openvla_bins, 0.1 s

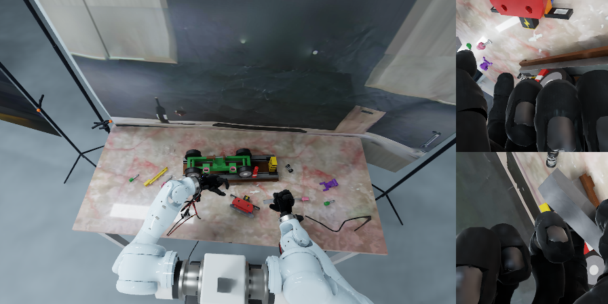R 254 225 1194, 20 7 98, 20 97 -11, 15, tips -24 -129 201, -2 -153 185, -6 -127 125, 12 -123 117, 18 -112 91. L -12 189 1186, 80 57 17, 32 -65 69, 29, tips -10 128 210, 7 154 199, 4 121 123, 13 120 110, 29 119 94. Camera 1274, 0 -54 -84

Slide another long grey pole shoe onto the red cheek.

111 121 123 137 130 118 0 128 128 128 128 128 128 128 128 128 128 128 128 128 128 128 118 122 122 113 126 115 88 128 128 128 128 128 128 128 128 128 128 128 128 128 128 128
